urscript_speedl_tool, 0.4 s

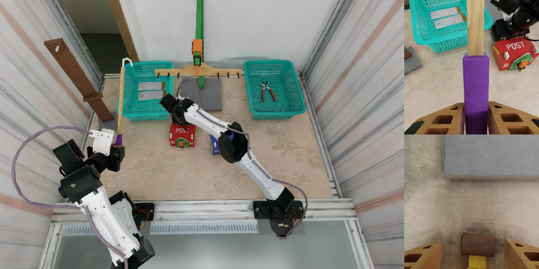R -100 921 610, -1 88 47, 100 0 2, 51. L -298 681 335, 21 59 78, 97 0 -26, 16. Camera 950, -1 87 49, 100 1 0

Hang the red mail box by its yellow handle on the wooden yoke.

speedl(in_tool([-0.001, 0.001, 0.000, -0.01, 0.01, 0.00]), a=5) # right
rq_move(221) # right
speedl(in_tool([0.000, 0.000, 0.000, 0.00, 0.00, 0.00]), a=5) # left
rq_move(255) # left
